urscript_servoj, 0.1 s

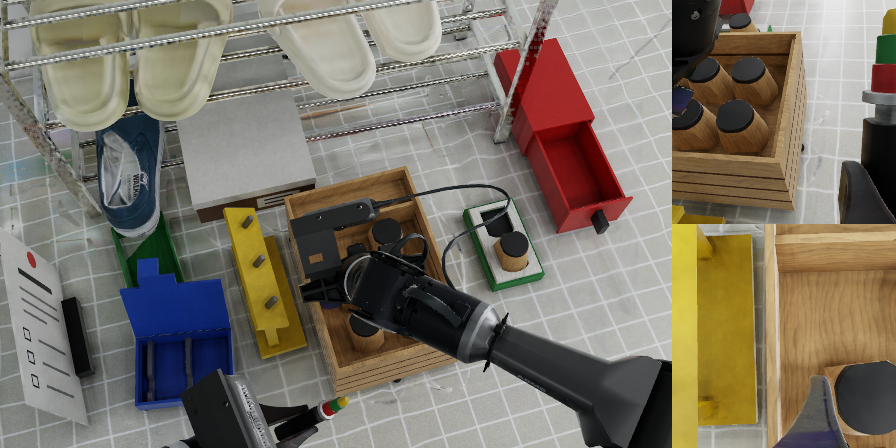R joints 47 107 -91 -21 60 51, 353 -16 161, 47 2 -88, 6 -100 1, 54. L joints -17 54 -38 -61 57 94, 173 83 231, 26 -82 -51, -97 -21 -15, 16. Camera 19 79 997, 43 -10 -90, -22 -98 0
servoj([0.8134, 1.8600, -1.5797, -0.3667, 1.0393, 0.8964]) # right
rq_move(118) # right
servoj([-0.2898, 0.9470, -0.6716, -1.0673, 0.9974, 1.6377]) # left
rq_move(215) # left

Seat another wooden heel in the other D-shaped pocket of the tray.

servoj([0.7960, 1.8515, -1.5245, -0.3524, 0.9693, 0.8389]) # right
rq_move(255) # left
